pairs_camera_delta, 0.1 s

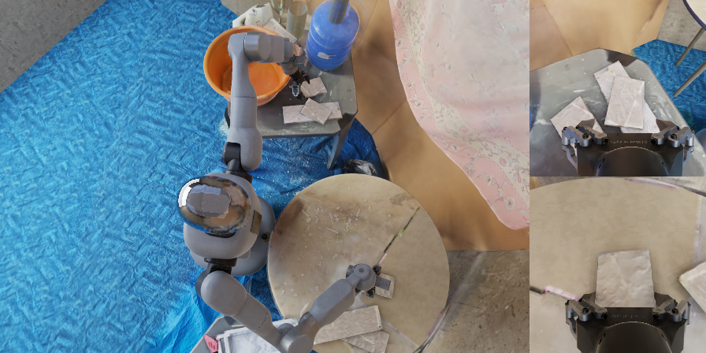R 515 488 1390, 48 37 80, -35 91 -22, 94. L 209 -424 1524, 46 39 80, -38 90 -22, 102. Camera 1532, 0 -24 -97

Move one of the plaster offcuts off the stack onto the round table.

R: position x=-3 y=+1 z=+10 rotation rx=+0.0 ry=-0.4 rz=+0.0 grip=-19 | L: position x=+0 y=+0 z=+0 rotation rx=+0.0 ry=+0.0 rz=-0.1
